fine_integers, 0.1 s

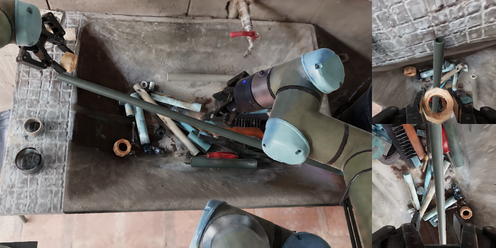R 364 -183 244, 20 41 -89, -90 43 0, 52. L 478 172 249, -22 -62 -76, 94 -33 0, 45. Camera 6 -3 989, 38 -13 -91, -5 -99 12
36413,-18280,24351,-14438,22989,3472,5202,47849,17158,24927,21339,15202,-7947,4542

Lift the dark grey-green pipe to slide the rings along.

36184,-16355,21057,-15906,22192,3820,5160,47848,17083,25048,21303,15156,-7936,550
